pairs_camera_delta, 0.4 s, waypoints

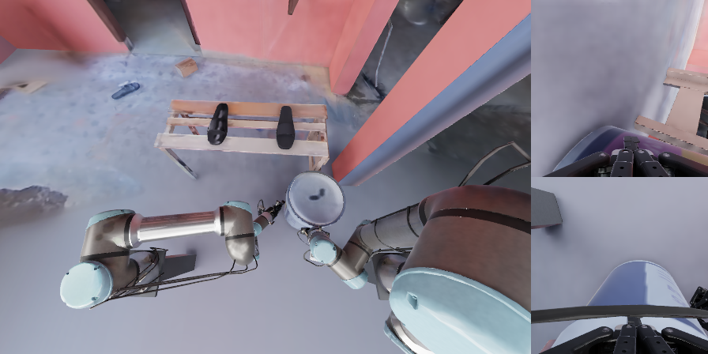R 237 263 828, 17 10 98, -97 -14 19, 0. L 122 175 1149, 62 -41 66, 12 -79 -61, 0. Camera 1178, -1 -38 -92

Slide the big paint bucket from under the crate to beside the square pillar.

R: position x=+3 y=-9 z=+3 rotation rx=+1.2 ry=+0.0 rz=-0.5 grip=-1 | L: position x=+5 y=+1 z=-2 rotation rx=+0.0 ry=+0.4 rz=-0.3 grip=+1
